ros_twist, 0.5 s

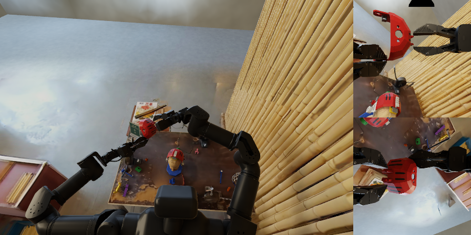R 553 131 449, 32 58 -75, 63 47 62, 41. L 492 202 356, 71 -68 -20, -63 -47 -62, 4. Camera -99 -3 1261, 66 1 -75, 5 -100 2

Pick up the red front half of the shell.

right_twist: {linear: {x: 0.007, y: 0.013, z: -0.017}, angular: {x: 0.00, y: 0.00, z: 0.00}}
right_gripper: {position: 0.041}
left_twist: {linear: {x: 0.000, y: 0.000, z: 0.000}, angular: {x: 0.00, y: 0.00, z: 0.00}}
left_gripper: {position: 0.000}
